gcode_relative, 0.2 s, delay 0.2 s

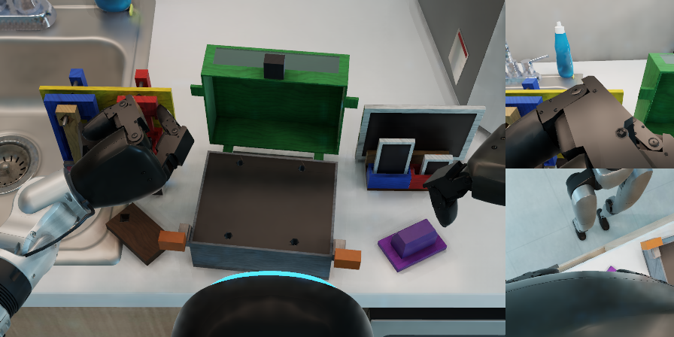R 260 -199 150, -25 20 -95, 39 92 10, 54, tips -43 49 123, -42 111 117, -61 44 48. L 406 155 146, 96 4 -26, 3 -100 -3, 42, tips 40 61 123, 43 111 118, 60 45 48. Camera -114 -2 757, 59 3 -81, 4 -100 -2

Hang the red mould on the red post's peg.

T1 G91 G1 X0.0 Y0.0 Z0.0 A0.0 B0.0 C0.0 S59.6
T2 G91 G1 X0.0 Y0.0 Z0.0 A0.0 B0.0 C0.0 S27.5
